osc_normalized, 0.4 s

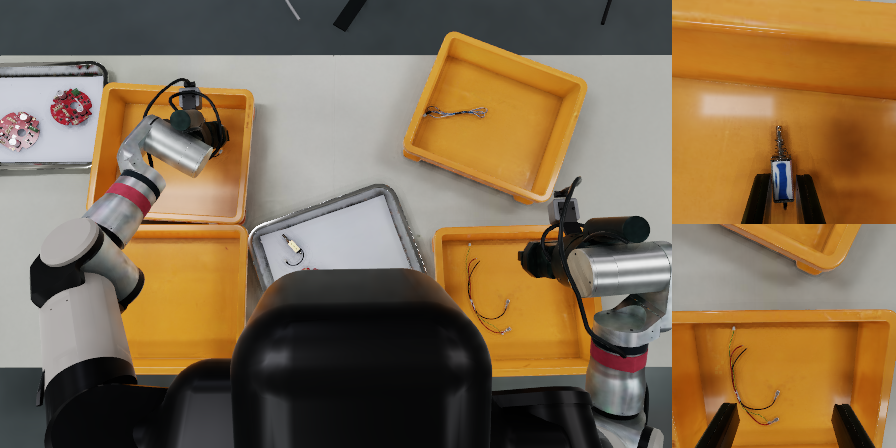R 228 -398 170, 15 -3 -99, -1 -100 3, 65. L 524 292 21, 41 5 -91, 12 -99 0, 14. Camera 163 -9 998, 15 0 -99, -1 -100 0

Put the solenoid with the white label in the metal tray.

[0.000, 0.000, 0.000, 0.000, 0.000, 0.000, -1.00, 0.011, -0.003, 0.149, -0.003, -0.002, -0.002, 1.00]
